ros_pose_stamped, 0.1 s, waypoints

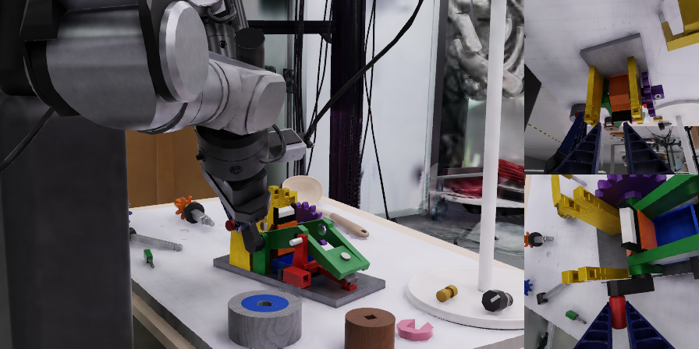R 207 30 93, 38 60 -71, 18 -80 -58, 16. L 275 164 161, -6 -53 -85, 100 -5 -3, 24. Camera -261 -909 385, 47 86 -21, 88 -48 0
right_pose: {position: {x: 0.2071, y: 0.0297, z: 0.0930}, orientation: {x: -0.923, y: -0.022, z: -0.215, w: 0.318}}
right_gripper: {position: 0.0156}
left_pose: {position: {x: 0.2750, y: 0.1639, z: 0.1610}, orientation: {x: 0.694, y: 0.665, z: -0.211, w: 0.178}}
left_gripper: {position: 0.0239}

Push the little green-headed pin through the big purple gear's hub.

right_pose: {position: {x: 0.2075, y: 0.0286, z: 0.0936}, orientation: {x: -0.923, y: -0.021, z: -0.215, w: 0.318}}
right_gripper: {position: 0.0000}
left_pose: {position: {x: 0.2766, y: 0.1673, z: 0.1599}, orientation: {x: 0.693, y: 0.667, z: -0.208, w: 0.177}}
left_gripper: {position: 0.0249}
